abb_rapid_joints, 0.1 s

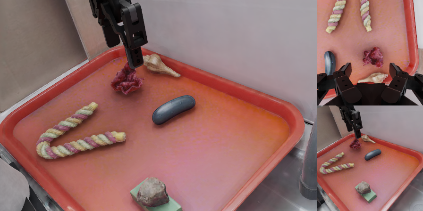R joints -7 -9 22 -172 23 161 136, 291 61 85, -4 6 -100, 15 99 5, 72. Camera 72 -393 362, 38 68 -62, 76 -61 -21
MoveAbsJ [-6.9,-8.5,22.1,-172.2,22.9,161.3,136.3], vmax, fine, tool0;
g_MoveTo 71.6;

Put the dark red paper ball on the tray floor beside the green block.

MoveAbsJ [-6.0,-5.8,22.8,-172.7,24.1,165.6,136.5], vmax, fine, tool0;
